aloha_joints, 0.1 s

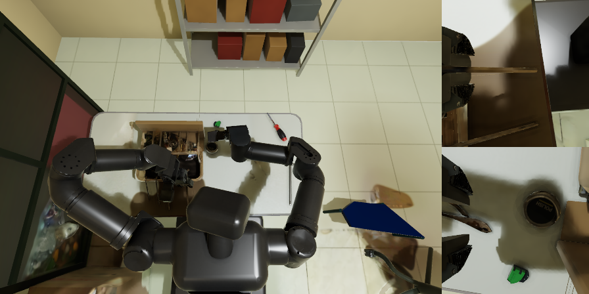R joints 105 -155 -88 -104 0 72 57, 486 -60 94, 21 3 -98, 97 12 21, 41. L joints 50 131 26 -132 -17 -23 -38, 236 165 125, -15 -19 -97, 8 98 -21, 8. Camera 70 6 1223, 32 -1 -95, 1 -100 1
[0.870, 2.279, 0.447, -2.300, -0.294, -0.398, -0.662, 0.10, 1.827, -2.702, -1.543, -1.818, 0.008, 1.264, 0.996, 0.50]

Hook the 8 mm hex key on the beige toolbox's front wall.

[0.862, 2.275, 0.418, -2.349, -0.295, -0.321, -0.724, 0.00, 1.834, -2.800, -1.585, -1.632, -0.032, 1.333, 1.037, 0.51]
